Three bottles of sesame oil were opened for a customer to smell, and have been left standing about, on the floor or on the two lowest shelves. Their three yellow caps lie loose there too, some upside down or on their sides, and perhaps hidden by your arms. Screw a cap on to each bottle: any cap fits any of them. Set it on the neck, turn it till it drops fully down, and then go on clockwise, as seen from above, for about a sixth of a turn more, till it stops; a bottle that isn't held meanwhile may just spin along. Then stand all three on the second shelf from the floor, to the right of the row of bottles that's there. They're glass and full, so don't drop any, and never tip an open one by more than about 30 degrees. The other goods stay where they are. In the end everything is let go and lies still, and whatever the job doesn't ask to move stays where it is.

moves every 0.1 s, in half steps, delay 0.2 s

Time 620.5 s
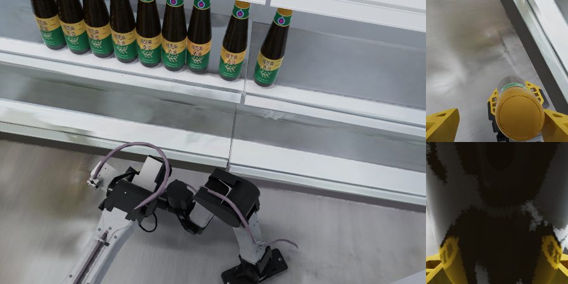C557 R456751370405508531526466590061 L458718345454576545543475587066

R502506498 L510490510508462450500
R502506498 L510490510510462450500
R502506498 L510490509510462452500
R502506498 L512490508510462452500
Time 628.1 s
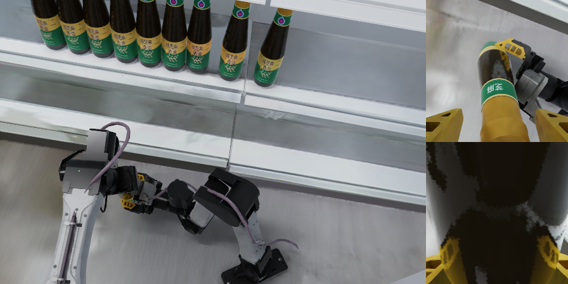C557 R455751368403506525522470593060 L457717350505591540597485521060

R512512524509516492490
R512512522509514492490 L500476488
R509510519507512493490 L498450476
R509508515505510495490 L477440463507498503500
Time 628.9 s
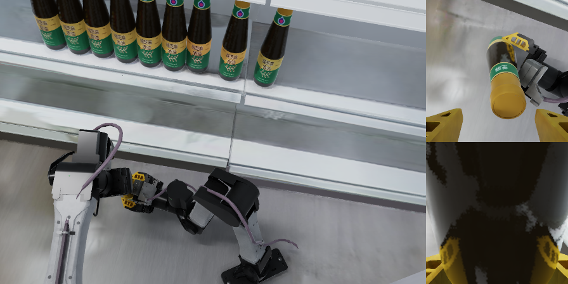C557 R456752370405509530526466590060 L453711344504591542597487520060

R526458508492510501490 L434494436516494520500
R541440513489514506490 L442496443514494520500
R556436517485520507490 L449498450513494518500
R560438520483522507490 L456500455511494516500
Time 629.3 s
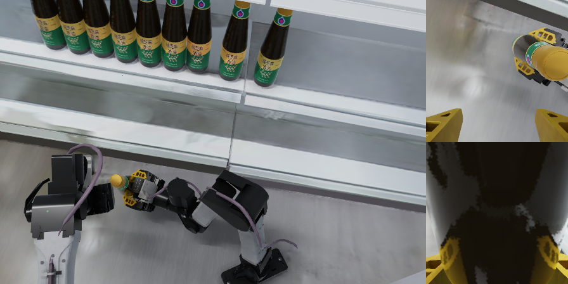C557 R459746371406511534528467590060 L441708333494585552597493523060

R564440519483524507490 L470500469506496513500
R566444517481524507490 L485498482503498508500
R572446516481524509490 L491500493
R551462512485518509490 L493500495
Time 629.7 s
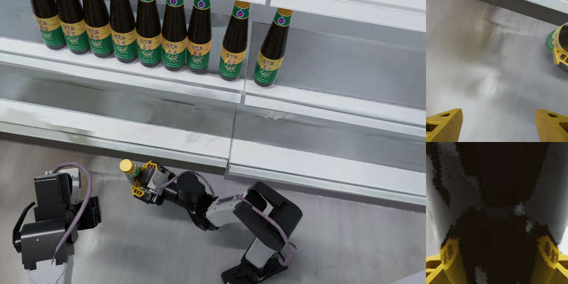C557 R469736373411512544539473588060 L436708328487582556597498525060

R551464512487520508490 L495498497
R557468511485520507490 L497498496
R567456513487524508490 L497498496
R551460514492520512490 L497498496
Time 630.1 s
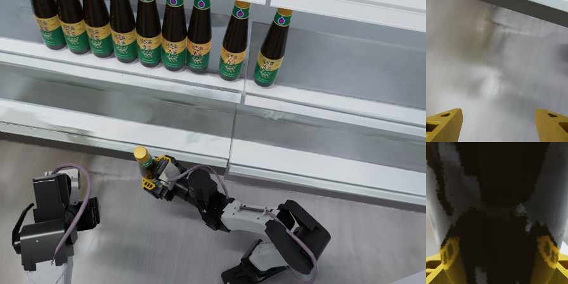C557 R478729374416514552548478585060 L435709328487582555597499525060

R547456512492520512490 L497498496
R551462512489520508490
R562448516491524510490
R543440517498518514490
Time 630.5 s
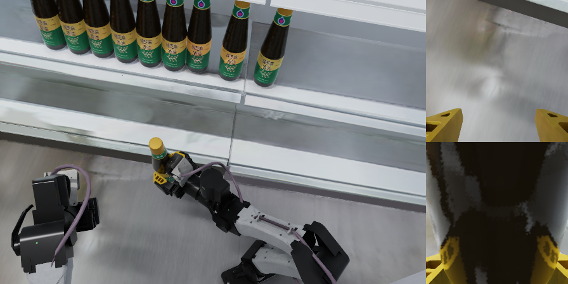C557 R486723375420513559557481580060 L435708328486582556597499526060

R543428515501518516490
R547424514498520514490
R557414515499522516490
R541416515503518518490
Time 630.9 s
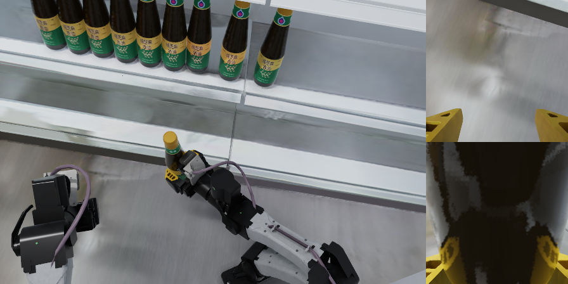C557 R497718375427515567565484574060 L435708328486582556597499526060

R544412511503518518490
R550420508500520514490
R562416508500524514490
R544422511503518516490
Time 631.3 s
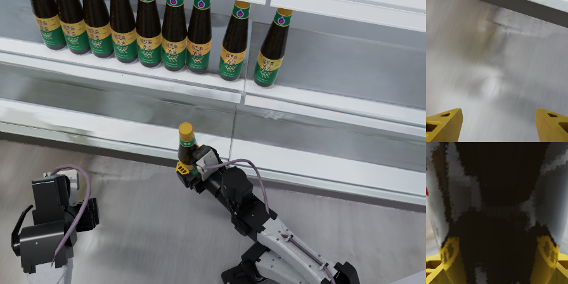C557 R506710376434512574573486567060 L435708328486582556597499526060

R546418508505518517490
R552422505502520514490
R563420503500522512490
R547428504502518514490
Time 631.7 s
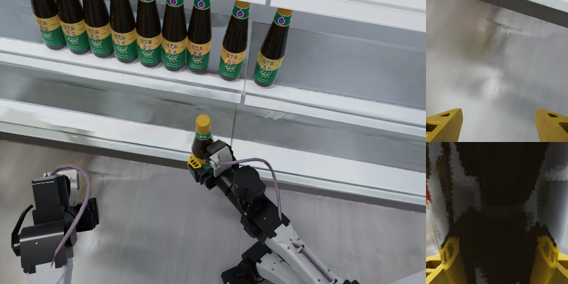C557 R514701376442509581580488559060 L435708328486582556597499526060

R547422502505518515490
R551426501502520512490
R563422501502524512490
R547430502504518511490
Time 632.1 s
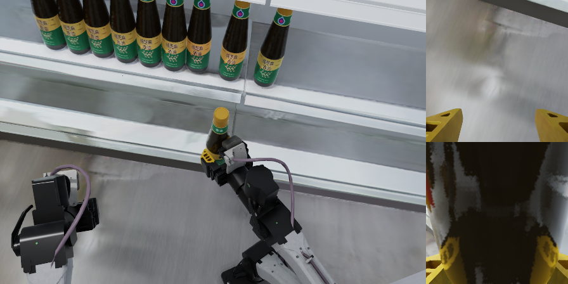C557 R522694376449507586585490551060 L435708328486582556597499526060

R549428500506518511490
R551430499502520510490
R560424498502524510490
R542434499504516511490
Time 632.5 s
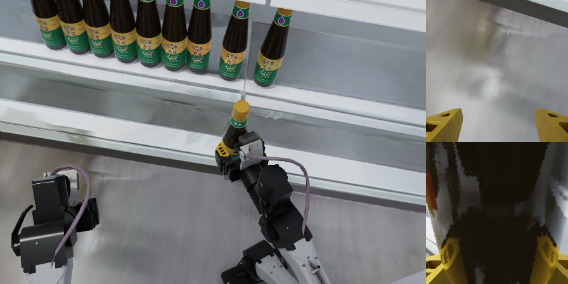C557 R532685375460504591591491540060 L435708328486582556597499526060

R543434501504518511490
R547440500502520510490
R555430501502524510490
R538442506502518510490
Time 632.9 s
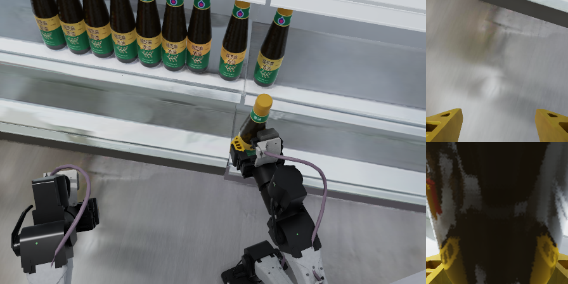C557 R543675373473500596596493527060 L435708328486582556597499526060

R536444510501518508490
R543448513499520508490
R554440517499526508490
R535452514499516508490
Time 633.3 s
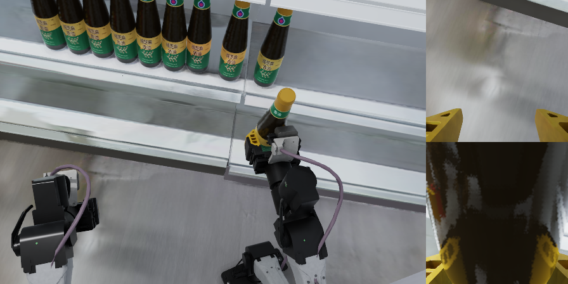C557 R552665371487497599599494513060 L435708328486582556597499526060

R533448515501514508490
R538448520501516508490
R549440526502520510490
R531458525501510508490
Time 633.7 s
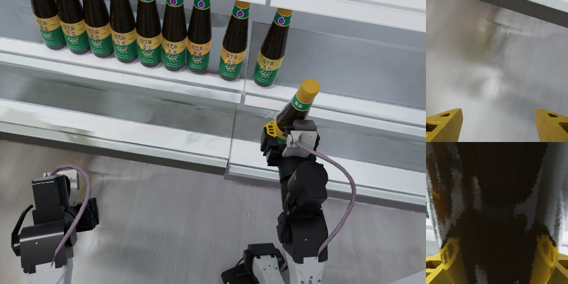C557 R562656370502494600600496497060 L435708328486582556597499526060

R524470547499502506490
R522474569499496504490
R524472583499494504490
R516492595497484505490
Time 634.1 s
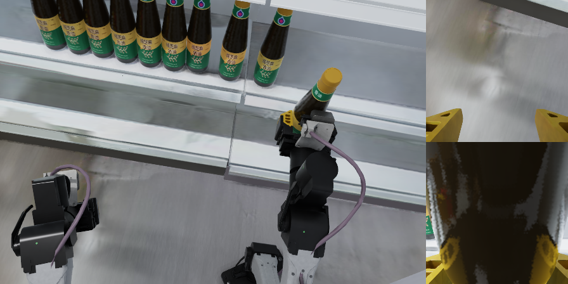C557 R569650372512491599599497487060 L435708328486582556597499526060

R507506598496474503490
R498508585496472503490
R494520586492470501490
R496530594490470502490
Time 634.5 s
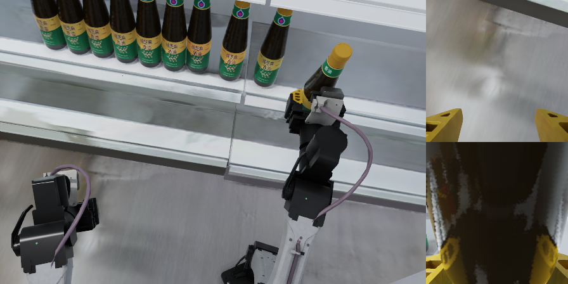C557 R574647387509491599599496490060 L435708328486582556597499526060

R500526595488474502490
R502528593486476502490
R503520589482482503490
R503506575484486503490
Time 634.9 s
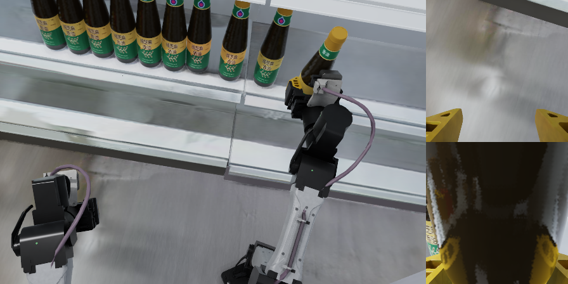C557 R575653400499497600600497500060 L435708328486582556597499526060

R502494557488490500490
R498490545490490500490
R495492539492492499490
R494496538492492499490
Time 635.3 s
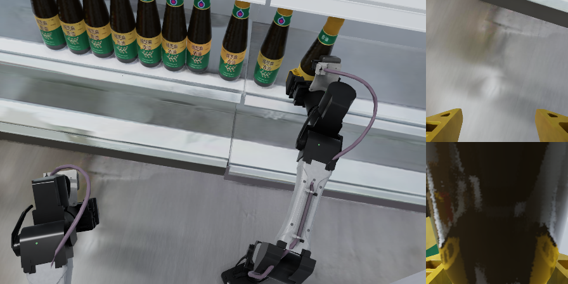C557 R577658411496508600600500504060 L435708328486582556597499526060

R492502534492492501490
R495504529494494501490
R494506525496494501490
R494508521496494501490
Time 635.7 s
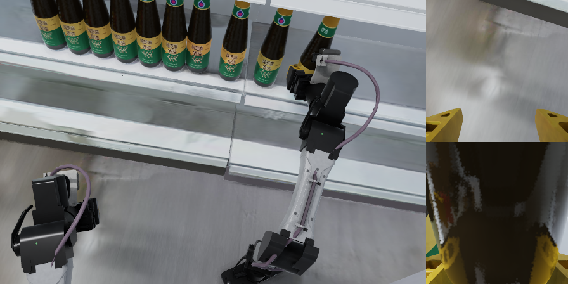C557 R578659415495514599600501505060 L435708328486582556597499526060

R494508521496494501490
R494508521496494501490
R494506521496494501490
R493506519496494501490
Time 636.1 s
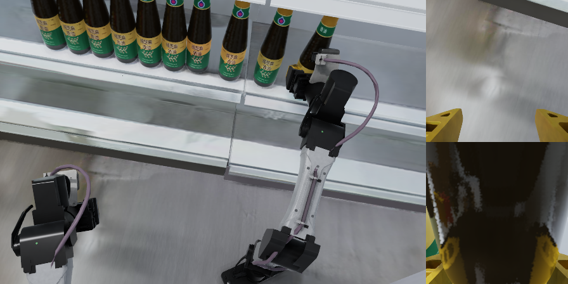C557 R578660415495515599600501505060 L435708328486582556597499526060

R493506519
R495506517
R495506517
R494506515
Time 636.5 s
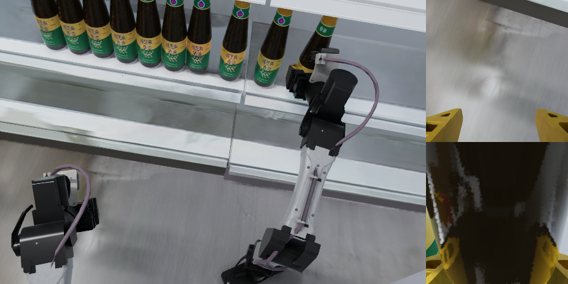C557 R578660416494516599600501505060 L435708328486582556597499526060

R493506509
R495506505
R494506503
R496506503
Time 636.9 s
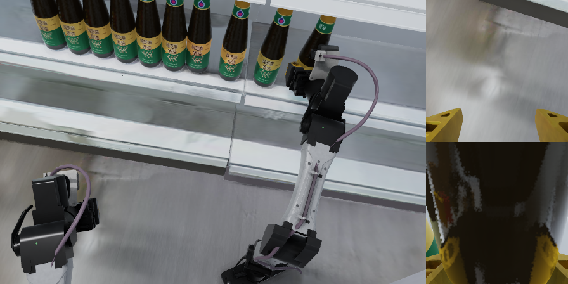C557 R577660418494516599600501506060 L435708328486582556597499526060

R496506503
R498506502
R498506502
R500506502
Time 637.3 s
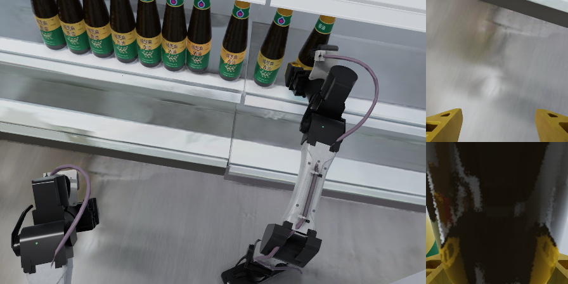C557 R577660418493516598600501507060 L435708328486582556597499526060

R500506502
R500506502
R500506502
R500506502
R500506502
R500506500
R500506502
R500506502
R500506500
R500506500
R500506502
R500504502500500500520
R500504500500502500520
R500506500498502500517
R504512499
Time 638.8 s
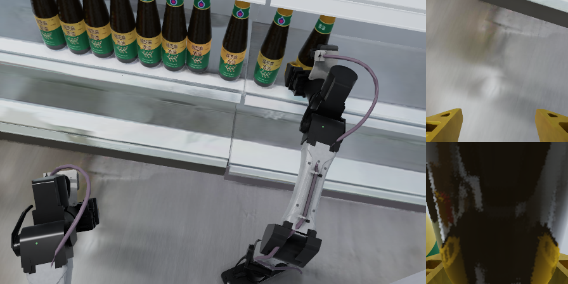C557 R576659418492515599600501508069 L435708328486582556597499526060

R508512499
R508508499
R509504472
R511500443
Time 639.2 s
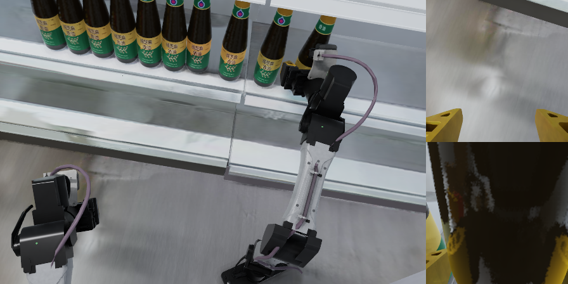C557 R576659418491515598600501509078 L435708328486582556597499526060

R509492421
R510482417
R504484428506498499500
R501496447
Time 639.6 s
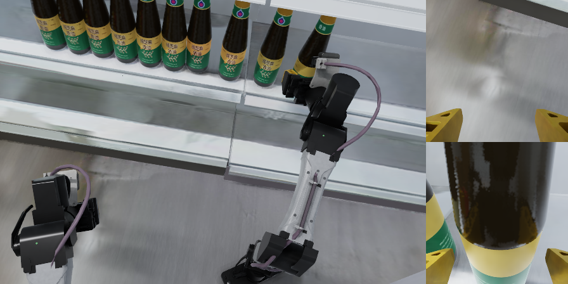C557 R577660410493517598600502506078 L435708328486582556597499526060

R500506462
R501508469
R501506471
R500502476
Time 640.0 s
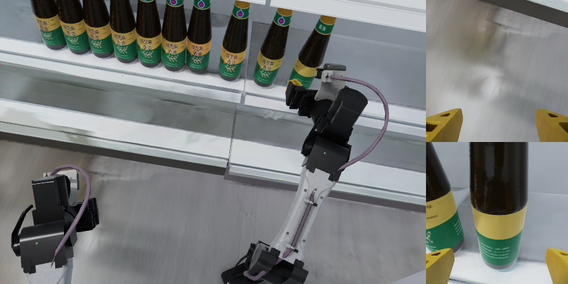C557 R578658400493516599600502507078 L435708328486582556597499526060

R498502476
R500502478
R503504479
R501502482
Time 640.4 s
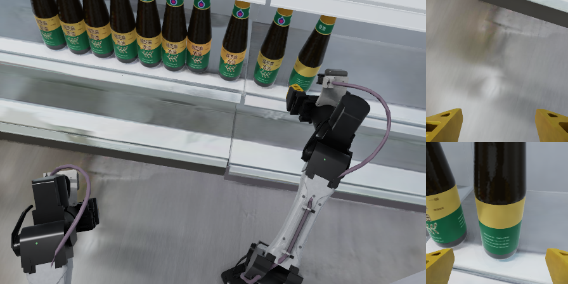C557 R577658397493515599600502507078 L435708328486582556597499526060

R500504486
R501504492
R501504496
R504504497
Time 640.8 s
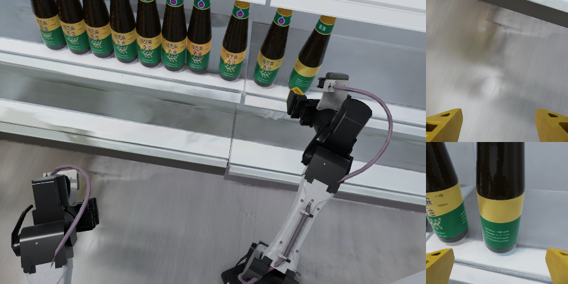C557 R577658395492515599600502507078 L435708328486582556597499526060

R504504497
R504504497
R502504498
hold
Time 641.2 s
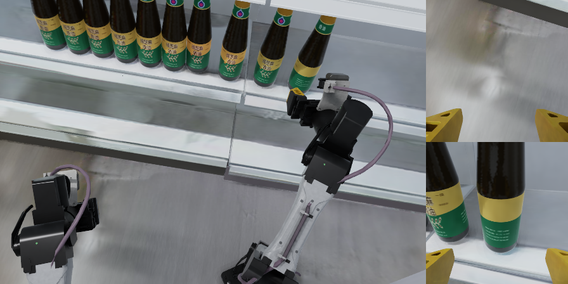C557 R578658394492515599600502507078 L435708328486582556597499526060

hold
hold
hold
hold
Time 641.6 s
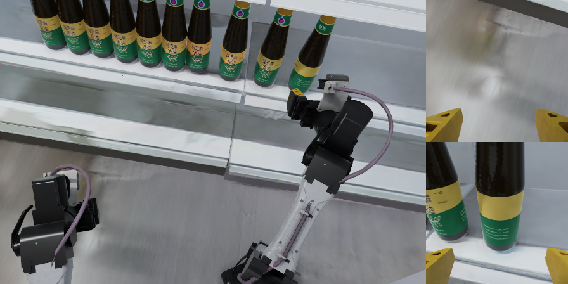C557 R578659394492516598600502508078 L435708328486582556597499526060

hold
hold
hold
hold
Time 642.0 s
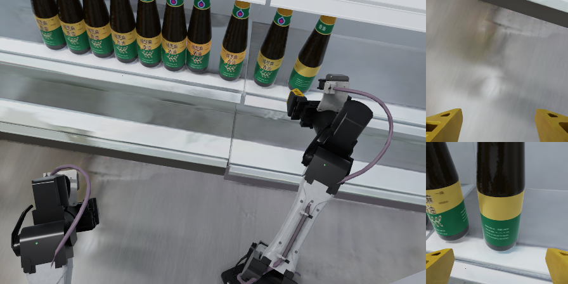C557 R578659394492515598600502508078 L435708328486582556597499526060

hold
hold
hold
hold
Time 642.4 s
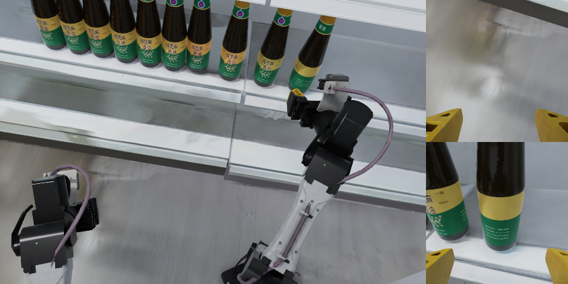C557 R578659394492515598600502508078 L435708328486582556597499526060

hold
hold
hold
hold
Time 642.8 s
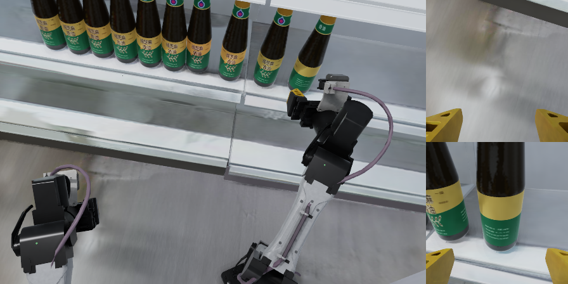C557 R578659394492515598600502508078 L435708328486582556597499526060

done
